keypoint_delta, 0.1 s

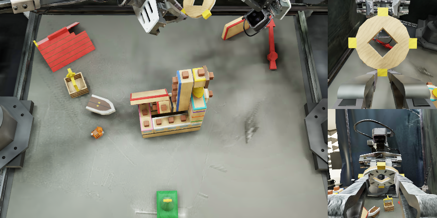R 157 541 518, -92 -31 -23, -27 9 96, 36. L 37 580 478, 82 55 19, 28 -10 -95, 15. Camera 839, 0 92 38, 100 0 0

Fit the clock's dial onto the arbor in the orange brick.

R493493497500501504502499495 L500500500496501514504499486
